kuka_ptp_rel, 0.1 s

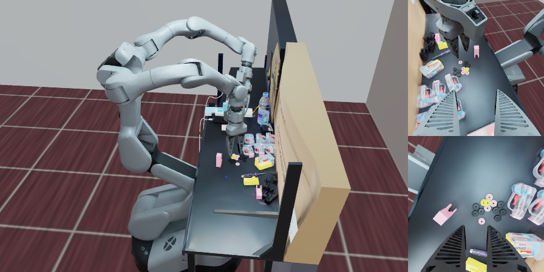R joints 27 3 -134 -78 49 -25 55, 507 7 81, 2 -10 -99, 85 53 -3, 48. L joints -32 48 150 -66 -63 -27 -75, 502 232 191, -16 -55 -82, -96 28 0, 85. Camera 511 -1551 1239, -9 82 -56, 99 10 0

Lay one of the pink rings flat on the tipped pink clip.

R: PTP_REL {A1 -0.79, A2 -0.75, A3 -0.46, A4 0.82, A5 -1.76, A6 3.77, A7 -0.11}
R: GRIP(49.7)
L: GRIP(85.4)
